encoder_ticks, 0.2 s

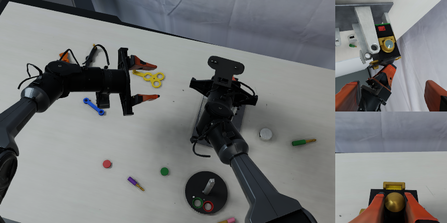R joints 34 121 -91 -60 34 80, 522 -74 172, 82 -6 -57, -7 -100 0, 20. L joints 6 111 -74 -82 53 -49, 454 107 196, 43 -79 -43, 90 33 30, 68. Camera 68 -32 895, 41 10 -91, 25 -97 0
2439,3423,1008,1362,2433,2957,20,2113,3311,1209,1115,2652,1492,68

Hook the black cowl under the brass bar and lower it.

2456,3417,1076,1163,2428,3160,0,2113,3311,1209,1115,2652,1492,69
